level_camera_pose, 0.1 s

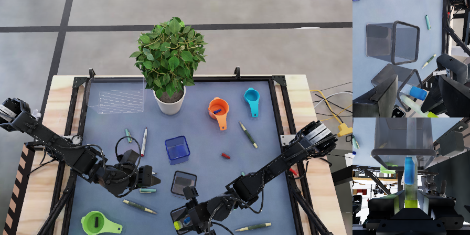R 20 887 27, -82 45 -35, 39 0 -92, 24. L -68 843 153, 80 60 0, 60 -79 -7, 41. Camera 1035, 1 91 41, 100 -1 0
R505722257418545465539500408024 L483711288580560500560421493041

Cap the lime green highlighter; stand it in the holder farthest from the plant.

R506728257418545465539500408000 L479717292568573501567438460040
